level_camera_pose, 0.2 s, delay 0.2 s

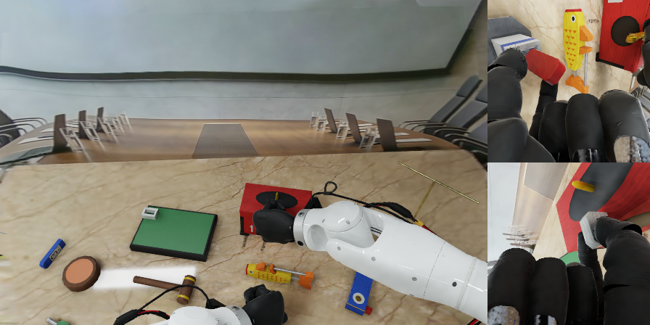R 63 680 490, 12 79 60, 98 -1 -18, 10, tips 14 -135 183, 14 -155 183, -3 -130 114, 11 -124 105, 25 -126 96. L 10 722 272, -24 91 34, 87 5 48, 26, tips -15 138 201, -14 163 188, -25 138 99, -4 131 97, 12 130 94. Camera 810, -1 71 70, 100 2 0
R516670372512579560598499482010t500500500i500500500m500500500r500500500l500500500 L502681318476591534587505548026t500500500i500500500m500500500r500500500l500500500

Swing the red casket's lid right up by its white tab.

R517660377510587549598500481003 L489667328488597519576496565030
